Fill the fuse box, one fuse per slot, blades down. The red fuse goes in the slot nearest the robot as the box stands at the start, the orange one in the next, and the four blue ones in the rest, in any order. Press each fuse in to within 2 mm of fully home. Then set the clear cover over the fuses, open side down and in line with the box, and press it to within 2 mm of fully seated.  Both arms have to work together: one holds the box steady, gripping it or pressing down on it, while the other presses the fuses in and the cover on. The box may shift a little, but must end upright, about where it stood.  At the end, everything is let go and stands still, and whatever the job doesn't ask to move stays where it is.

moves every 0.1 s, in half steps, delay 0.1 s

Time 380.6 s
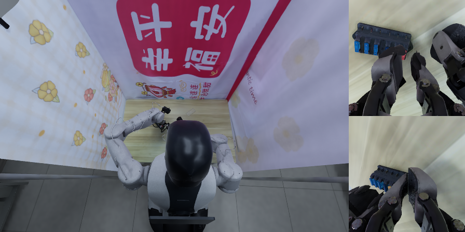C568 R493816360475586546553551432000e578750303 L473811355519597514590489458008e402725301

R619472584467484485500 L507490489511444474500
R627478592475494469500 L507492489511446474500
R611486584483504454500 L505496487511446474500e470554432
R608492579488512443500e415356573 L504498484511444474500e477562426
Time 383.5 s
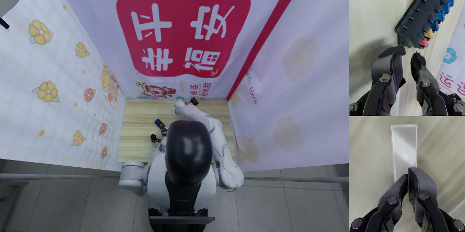C568 R531816385533591526561500421000e551714317 L473821347485564575490424564008e440772234

hold
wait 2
R506500508500500500540
R513500514500500500540
R523508522500500498540
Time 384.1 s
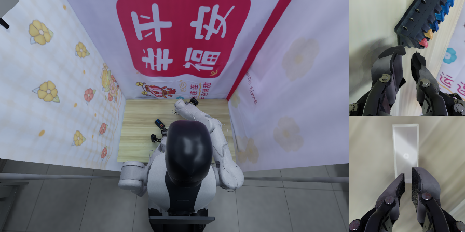C568 R532815386533591526561500421028e551715317 L473821347485564575490424564008e440772234

R529516524500500498528
R524528519503498497515
R516536510501498496507
R505540503
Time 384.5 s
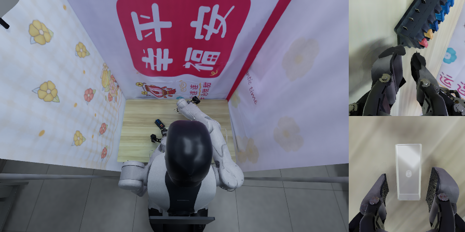C568 R536820391534590527562500422056e549721315 L473821347485564575490424564008e440772234

R506536501
R504526499
R505518497
R502510499
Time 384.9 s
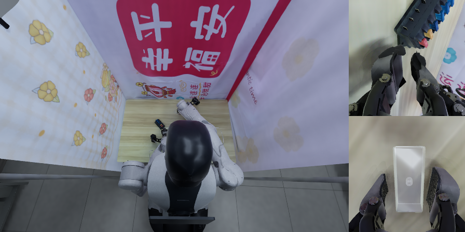C568 R536825391534590527562500422056e546729313 L473821347485564575490424564008e440772234

R502504499
Re501494502
hold
hold
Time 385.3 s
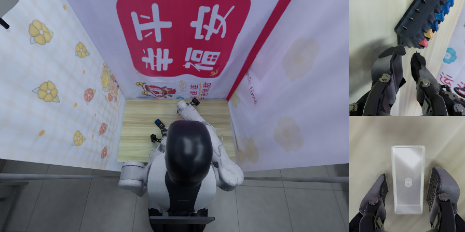C568 R537826391534590527562500422056e545730312 L473821347485564575490424564008e440772234

hold
hold
R502500500502500500462 L500500500500500500493
R502500500502500500462 L500500500500500500493
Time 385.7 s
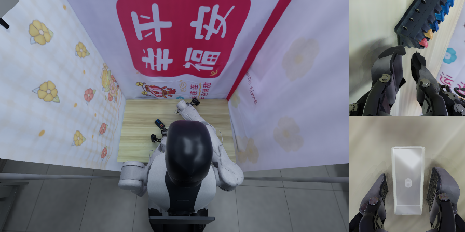C568 R536826391534590528563500422044e546729312 L473821347485564575490424564001e440772234

R504500499500500500473
R502500500500500500478
R500500500500500500478
R502500500500500498478
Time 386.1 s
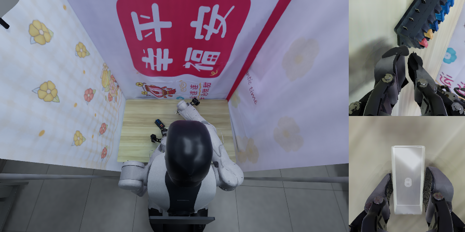C568 R537826391534590527562500422042e547727313 L473821347485564575490424564000e440772234

R487478495500490500490 L500502502
R471458491500480500490 L499504504500498500500
R445446488500460502490 L496508507
R423452485499444504490 L494510509
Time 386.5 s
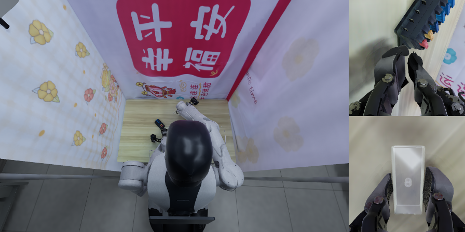C568 R529819389527590534577501436042e548715316 L473822348484564575489424564000e440772234

R416464475498438501490 L493512511
R417470477498440500490 L491514512
R414480474498440500490 L491514510
R414484474500440500490e492472498 L492512506
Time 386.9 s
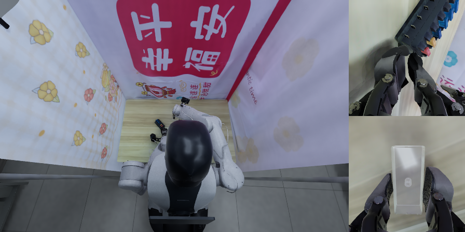C568 R511814384510591541597501475042e547704316 L471825350484564575489424564000e439772236

R416488473500440500490e498484500 L498512501
R409492469500440502490 L498514500
R411494469500440500490 L499514496
R409496469500438500490 L500514492
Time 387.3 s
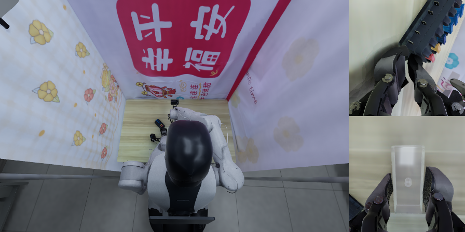C568 R493813378490591541598502519042e544702316 L471826350484564575489423563000e439772236

R412498472502440499490e490514498 L501514490
R412498472502440499490e496524499 L500512492
R410506463498450501490 L500512492
R418508467500454500490 L500512492
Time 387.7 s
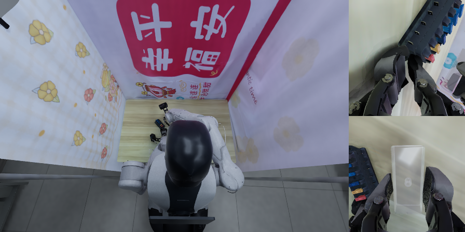C568 R476813372475590535582500557042e541705314 L471826351484563576488423562000e439772236

R439510472502468500490e487530495 L500512492
R464512480502484500490e502532500 L500512492
R481508487 L500512492
R491502494 L500512492
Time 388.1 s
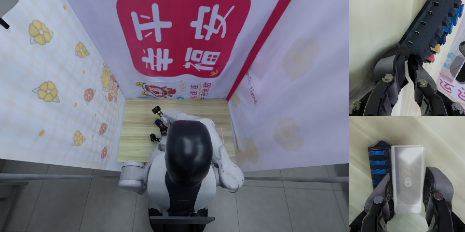C568 R469814368471590533575500566042e539708314 L471826351484563576488423562000e439772236

L500512492
L500512492
L500512492
L500512492
L500512492
L500512492
R493498494 L500512492
R487498486 L500512492
R475500475497498505490 L500512492
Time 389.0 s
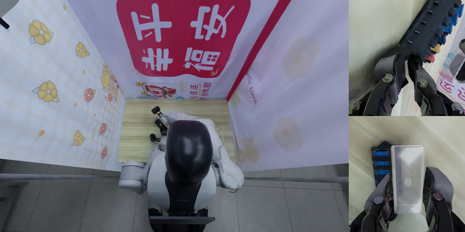C568 R467814367471590533575500566042e540709314 L471826351484563576488423562000e439772236

R472500470496498509490e521516507 L500512492
R479500476498498510490e527520509 L500512492
R487510478496500509490 L500512492
R489514485496500507490 L500512492
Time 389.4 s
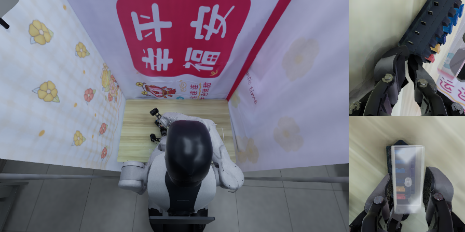C568 R464815363466589531575506566042e542712315 L471826351484563576488423562000e439772236

R491514485496500507490 L500512492
R494508492e517520504 L500512492
R497508495e516522504 L500512492
R497512495 L500512492
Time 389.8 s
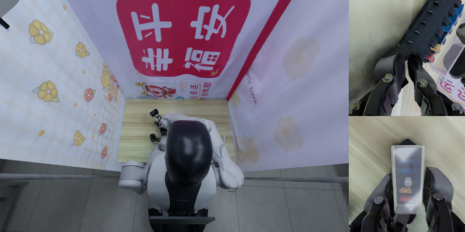C568 R463816362463588530574508567042e543714315 L471826351484563576488423562000e439772236

R499512496 L500512492
R500510498 L500512492
R500508498 L500512492
R498506500e510516501 L500512492
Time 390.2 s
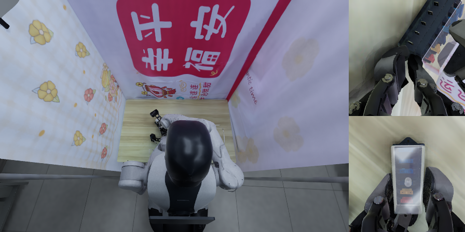C568 R463818361464588530574508566042e544717315 L471826351484563576488423562000e439772236

R499506498e512518501 L500512492
R499506496 L500512492
R500504498 L500512492
L500512492
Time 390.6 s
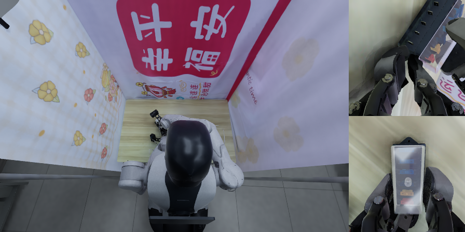C568 R462819361463588530574508566042e545719315 L471826351484563576488423562000e439772236

L500512492
L500512492
L500512492
L500512492
L500512492
L500512492
R498502500 L500512492
R496502501 L500512492
R496502501 L500512492
R496502499 L500512492
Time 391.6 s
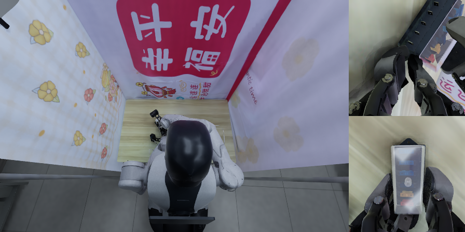C568 R462819362463588530575509566042e545719315 L471826351484563576488423562000e439772236

R497504497 L500512492
R497504497e504514499 L500512492
R497504497503498497490e501516496 L500512492
R499504498501500494490 L500512492
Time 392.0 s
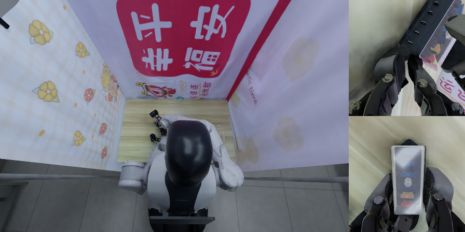C568 R462819361465588531574507567042e544720314 L471826351484563576488423562000e439772236

R499506498502500492490 L500512492
R501508496502500490490 L500512492
R503512495502500492490 L500512492
R503514495501500494490e499516496 L500512492
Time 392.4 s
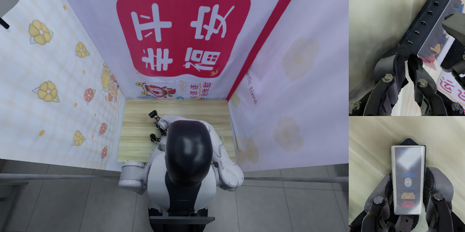C568 R462821361469589533574501567042e542722313 L471826351484563576489423562000e439772236

R504512493e507518498 L501512490
R504510491 L500512492
R503506495 L500512492
R500502498 L500512492
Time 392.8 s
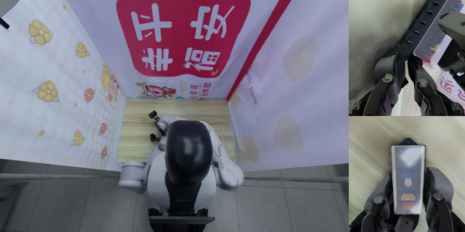C568 R462821361470589533575501567042e542723313 L471826351484563576489423562000e439772236

L500512492
L500512492
L500512492
L500512492
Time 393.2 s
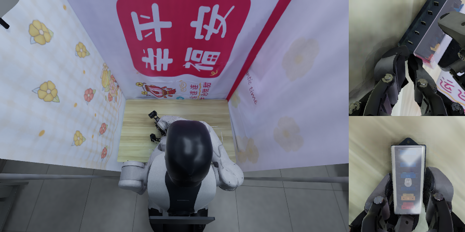C568 R462821361470590533575501567042e542723313 L471826351484563576489423562000e439772236

L500512492
L500512492
L500512492
L500512492
R500502498500500500514 L502498492
R500500500500500500510 L505486495500500500500
R503482503500500500507 L503476488
R506460508 L501472482
